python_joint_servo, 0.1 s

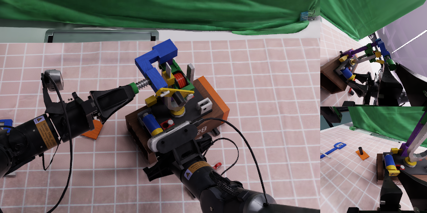R joints 45 107 -50 30 -26 -21, 361 21 92, 73 47 -50, 54 -84 0, 31. L joints -5 94 -45 63 -66 -107, 372 86 247, 52 -85 1, -35 -20 91, 20. Camera -1 14 861, 49 1 -87, 3 -100 0
right.servo_j([0.791, 1.865, -0.872, 0.524, -0.450, -0.373])
right.gripper.move(0.031)
left.servo_j([-0.094, 1.637, -0.792, 1.094, -1.155, -1.872])
left.gripper.move(0.020)

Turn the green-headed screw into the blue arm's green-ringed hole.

right.gripper.move(0.025)
left.servo_j([-0.100, 1.631, -0.787, 1.084, -1.143, -1.850])
left.gripper.move(0.013)
